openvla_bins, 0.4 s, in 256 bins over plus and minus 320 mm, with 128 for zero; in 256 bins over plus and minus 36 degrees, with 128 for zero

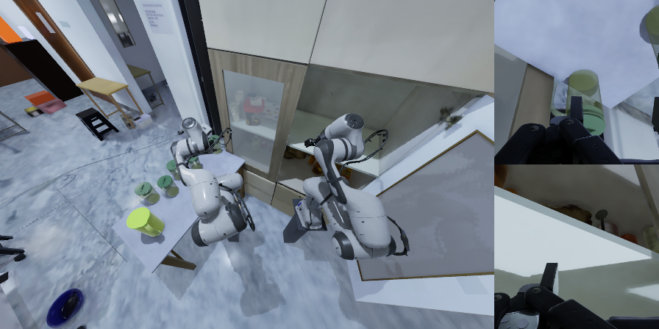R 401 -109 879, 1 15 99, -100 -1 2, 89. L -283 -114 1011, -4 23 97, -99 10 -6, 57. Camera 1104, -1 -63 -78

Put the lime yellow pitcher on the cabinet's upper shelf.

136 137 98 133 134 134 255 100 159 106 129 108 103 163
